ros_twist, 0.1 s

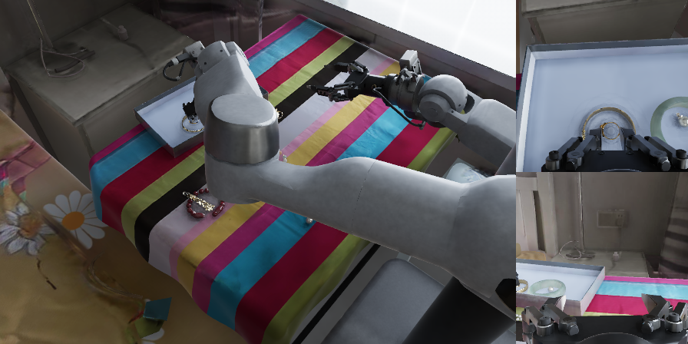R 544 -202 112, 96 15 -24, 16 -99 0, 88. L 737 40 21, 49 -10 -87, -18 -98 1, 20. Camera 79 547 841, 41 -46 -79, -75 -66 0

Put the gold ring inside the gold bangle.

right_twist: {linear: {x: 0.000, y: 0.000, z: 0.000}, angular: {x: 0.00, y: 0.00, z: 0.00}}
right_gripper: {position: 0.088}
left_twist: {linear: {x: -0.004, y: 0.011, z: 0.002}, angular: {x: 0.03, y: -0.01, z: 0.02}}
left_gripper: {position: 0.035}
